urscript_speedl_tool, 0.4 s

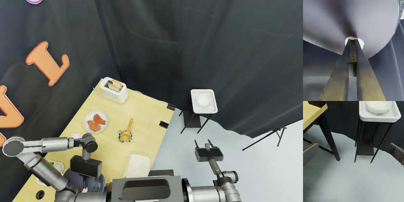R 376 1140 259, -2 61 79, 100 -2 4, 92. L -368 991 -26, -15 69 -71, 98 0 -21, 0. Camera 1282, 0 89 46, 100 0 0

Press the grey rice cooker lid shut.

speedl(in_tool([0.000, 0.000, 0.000, 0.00, 0.00, 0.00]), a=5) # right
rq_move(0) # right
speedl(in_tool([0.064, 0.058, 0.133, -0.10, 0.06, -0.09]), a=5) # left
rq_move(255) # left
